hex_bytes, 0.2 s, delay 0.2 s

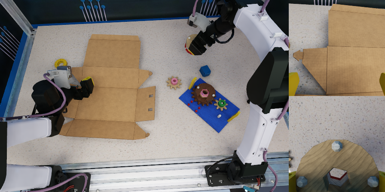R 209 569 506, -35 90 27, 58 -2 81, 80. L -276 614 365, 18 37 91, 98 -14 -14, 93. Camera 696, -1 91 42, 100 1 0

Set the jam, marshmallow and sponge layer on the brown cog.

5C76D472272C7BDA57361800800800800800800000
